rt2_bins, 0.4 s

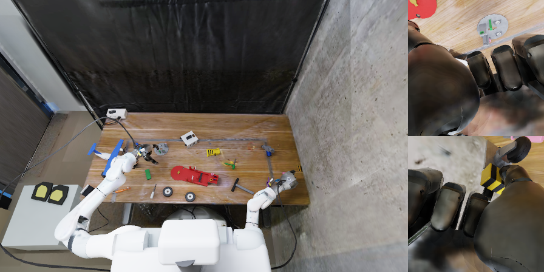R 419 -593 120, 37 -50 -78, -17 79 -59, 18, tips -25 -148 236, -25 -174 238, -7 -144 142, 13 -146 138, 32 -150 128. L 521 235 189, -5 -33 -94, 99 14 -10, 95, tips -45 118 232, -49 229 232, -12 152 144, 5 158 133, 24 162 123. Camera -106 -29 1373, 55 -2 -83, -2 -100 2

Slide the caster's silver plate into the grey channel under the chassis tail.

0 144 161 135 127 127 185 255 128 128 128 128 128 128 128 128 128 128 128 128 128 128 128 128 128 128 128 128 128 0 128 128 128 128 128 128 128 128 128 128 128 128 128 128 128
